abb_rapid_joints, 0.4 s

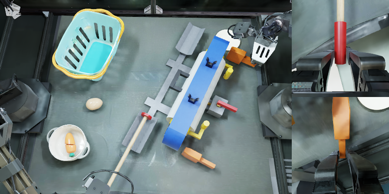R joints -58 -18 54 -2 52 -30, 182 -366 58, 1 -1 -100, 89 -46 1, 12. L joints -53 32 -7 18 78 -124, -317 158 63, 32 -14 -94, -44 -90 -1, 20. Camera -280 9 855, 36 2 -93, 2 -100 -1
T_ROB_R: MoveAbsJ [-57.6,-17.5,53.5,-2.0,52.3,-30.3], vmax, fine, tool0;
T_ROB_R: g_MoveTo 11.8;
T_ROB_L: MoveAbsJ [-52.7,32.5,-7.1,18.4,77.5,-124.1], vmax, fine, tool0;
T_ROB_L: g_MoveTo 19.9;

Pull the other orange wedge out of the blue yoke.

T_ROB_R: MoveAbsJ [-57.8,-16.9,53.9,-2.0,51.3,-30.4], vmax, fine, tool0;
T_ROB_R: g_MoveTo 0.0;
T_ROB_L: g_MoveTo 0.0;
